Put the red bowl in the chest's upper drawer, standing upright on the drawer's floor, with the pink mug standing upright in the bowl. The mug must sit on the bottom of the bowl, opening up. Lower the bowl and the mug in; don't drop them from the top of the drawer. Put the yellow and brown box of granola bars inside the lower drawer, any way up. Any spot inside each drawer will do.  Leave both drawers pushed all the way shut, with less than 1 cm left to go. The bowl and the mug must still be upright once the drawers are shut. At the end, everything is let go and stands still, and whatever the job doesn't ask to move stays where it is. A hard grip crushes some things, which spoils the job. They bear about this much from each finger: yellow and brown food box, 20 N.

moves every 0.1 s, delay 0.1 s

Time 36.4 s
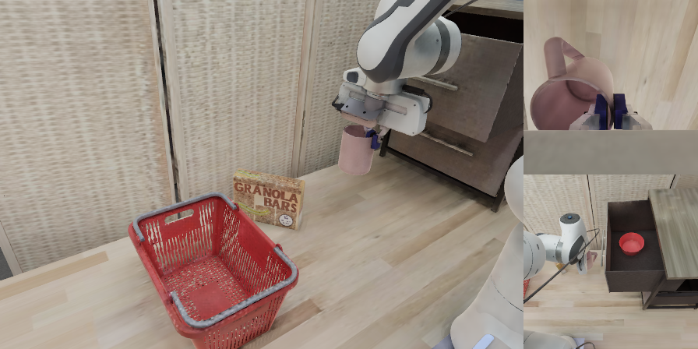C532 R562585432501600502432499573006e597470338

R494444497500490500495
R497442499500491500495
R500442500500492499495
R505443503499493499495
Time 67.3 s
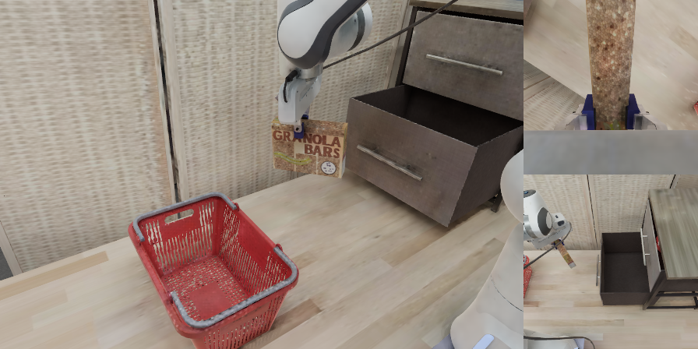C532 R525580434512599503539493592026e585471348

R542461515502505497500
R540461515502505496500
R541461515502505496500
R536466513502504497500
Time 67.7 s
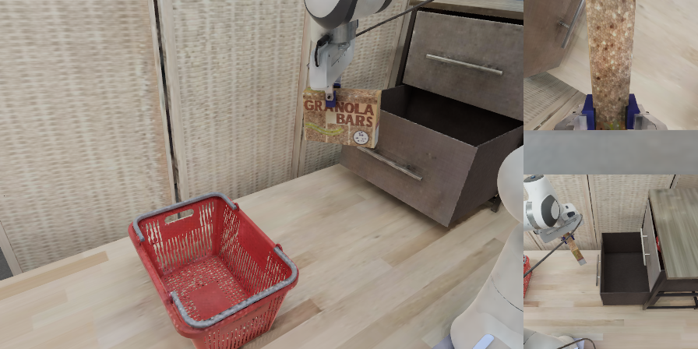C532 R542564441516599505546488588026e590470340

R532471511502503497500
R522480506501502497500
R516485505
R509492502
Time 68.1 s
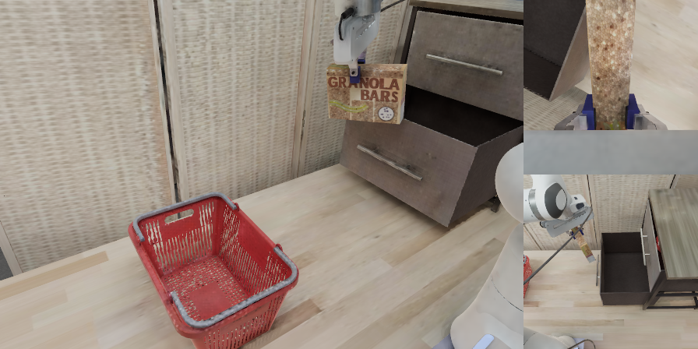C532 R552555445519598505548486587026e592470336

R506496501501501499500
R502498499
R501499499
hold
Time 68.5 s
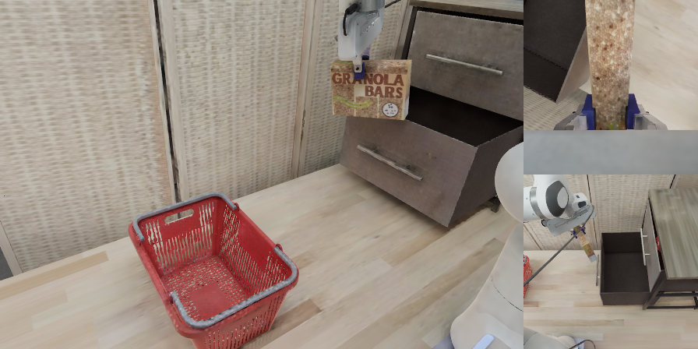C532 R553554445520598506548485586027e592470336

R501499499
R501499499
hold
hold
hold
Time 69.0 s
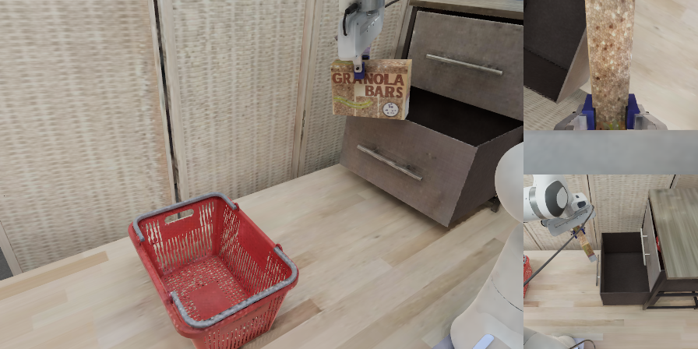C532 R554554445520598506549485586027e592470335

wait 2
R507495502
R513490505500501499500
R523484509501502499500
R526482511501502499500
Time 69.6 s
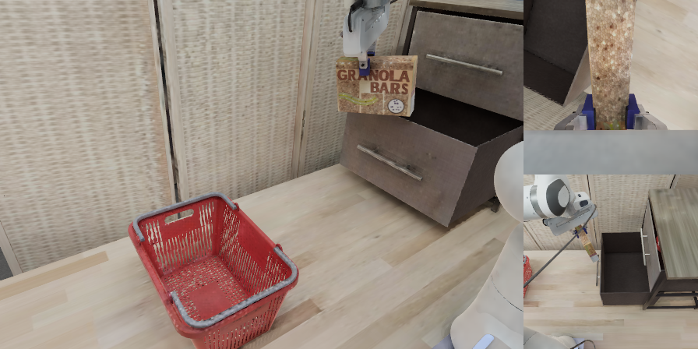C532 R559550447521597506550483585027e593470334

R530485511502501499500
R531487511502500498500
R531492511502499498500
R532494512502499499500
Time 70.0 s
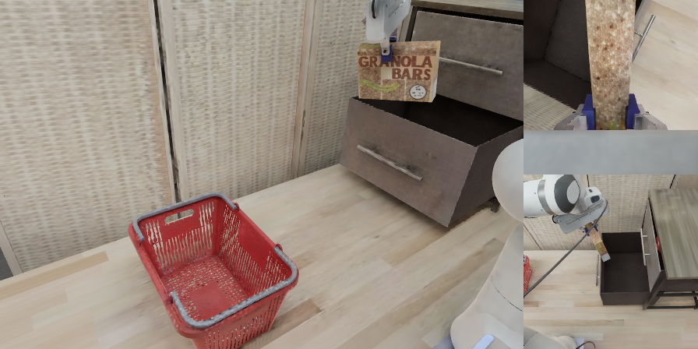C532 R572544451524597509550480584027e594470333

R532501512503497500500
R533507511503496500500
R528518509502494500500
R525523509501491500500
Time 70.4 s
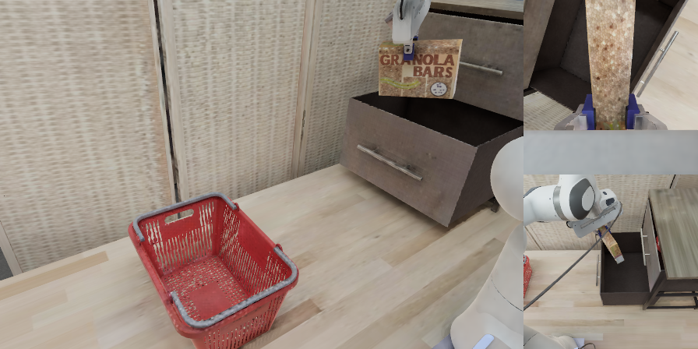C532 R585547456524596513546477586027e596470333

R519528510499489501500
R516531509497488502500
R512533508496487502500
R509534507496487502500
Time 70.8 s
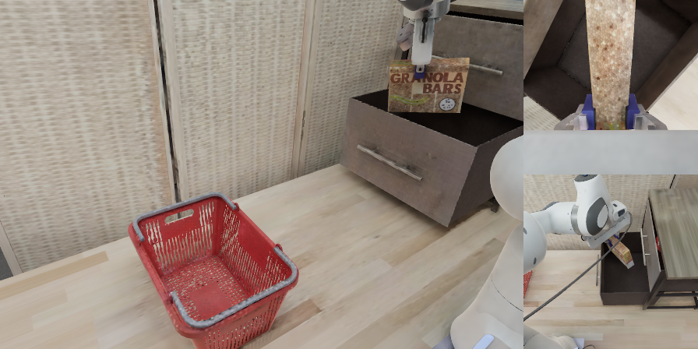C532 R592559459521597514530481593027e597470338

R508534507496487502500
R508534507496487502500
R508534507496487503500
R507534506496488503500
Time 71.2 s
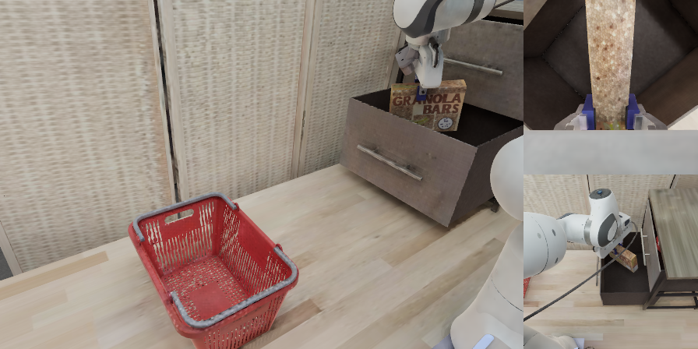C532 R596573460517598511512487598027e596470347

R506532505496489504500
R505529505496491503500
R504528504497492504500
R503527504497493504500
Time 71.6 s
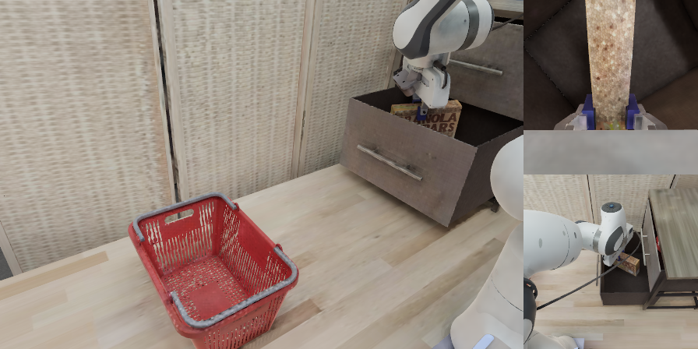C532 R598586461511599507498493600027e596472356

R503527503497493505500
R503524503498494504500
R502517503499496503500
R502514502499497502500
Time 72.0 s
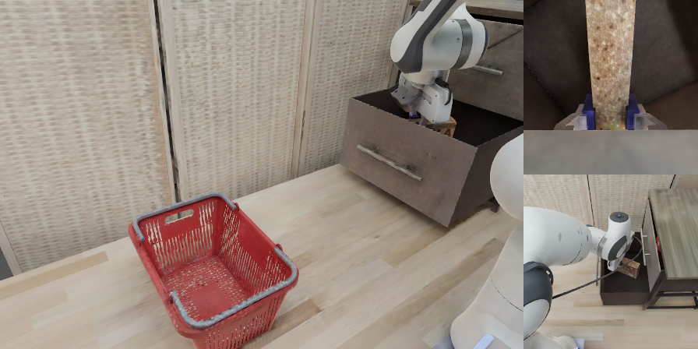C532 R600596462506600504490497599027e595474363

R501511502498497502500
R501511503499498502500
R501509503499498502500
R501508502
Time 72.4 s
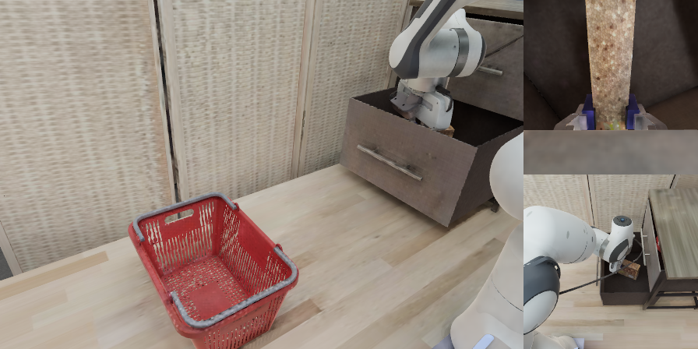C532 R600600462503600502487498599027e595476367

R501508502499498502500
R500506502
R500505502
R500504502
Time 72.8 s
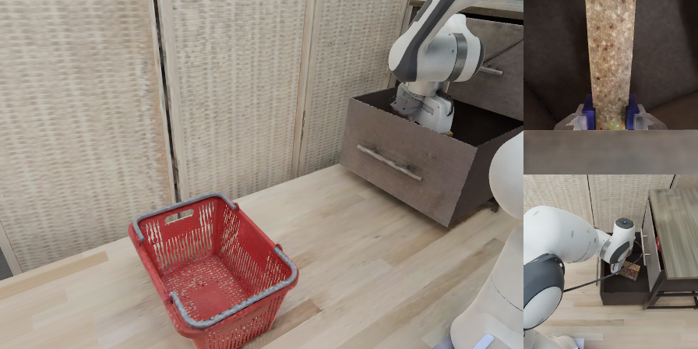C532 R600602462502600501485499599027e595476369

R500504502500499501526
R500504502500499501526
R500501502500500500514
hold
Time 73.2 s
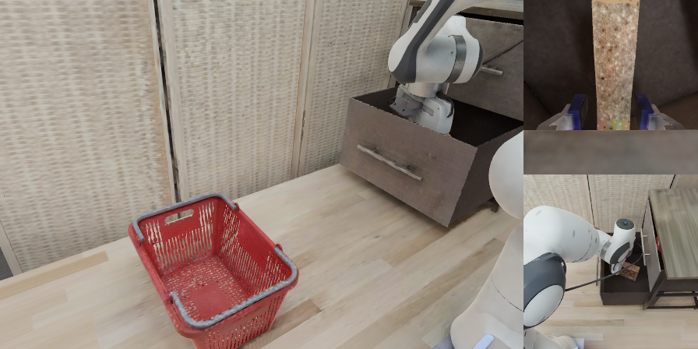C532 R600603462501600501484499599051e595477369

hold
hold
hold
R501493501
R501485501
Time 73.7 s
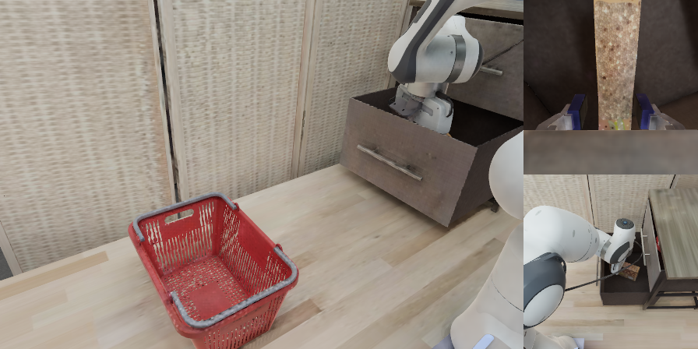C532 R600602463502600501484499599051e595476367

R497470498501499497500
R493462495502498495500
R483454490504496490500
R479451487505494486500
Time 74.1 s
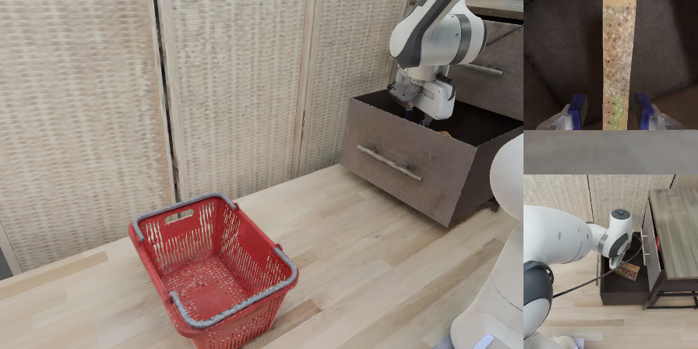C532 R597588462509600504481497598051e595473358

R473451484507494483500
R472454482507495483500
R474470482508495483500
R475482482508495484500
